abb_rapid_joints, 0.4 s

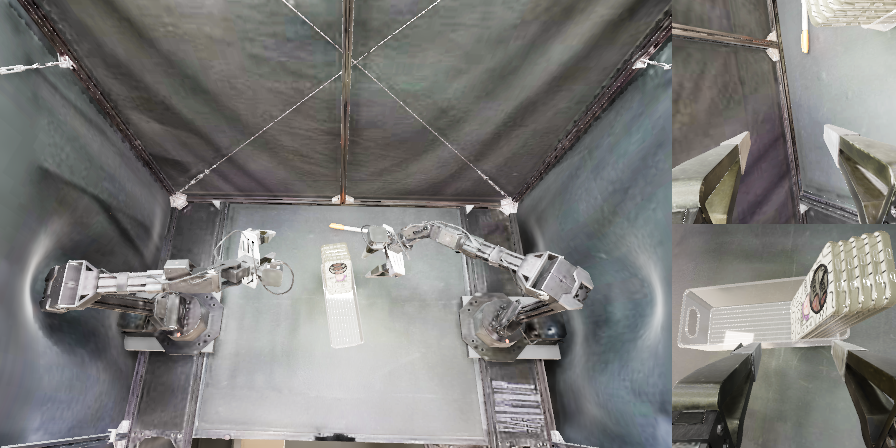R joints -37 -4 29 53 48 -73, 137 -72 182, -23 69 -69, 97 16 -16, 56. L joints 6 -34 41 48 52 4, 156 192 273, 64 -46 -61, -66 8 -75, 61. Camera -228 10 1255, 42 1 -91, 2 -100 0
T_ROB_R: MoveAbsJ [-37.3,-4.1,29.1,53.1,48.3,-73.4], vmax, fine, tool0;
T_ROB_R: g_MoveTo 56.2;
T_ROB_L: MoveAbsJ [6.0,-33.8,41.3,47.6,52.5,3.6], vmax, fine, tool0;
T_ROB_L: g_MoveTo 61.1;

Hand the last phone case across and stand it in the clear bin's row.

T_ROB_R: MoveAbsJ [-38.7,-7.0,27.1,50.1,52.4,-69.5], vmax, fine, tool0;
T_ROB_R: g_MoveTo 61.9;
T_ROB_L: g_MoveTo 62.0;
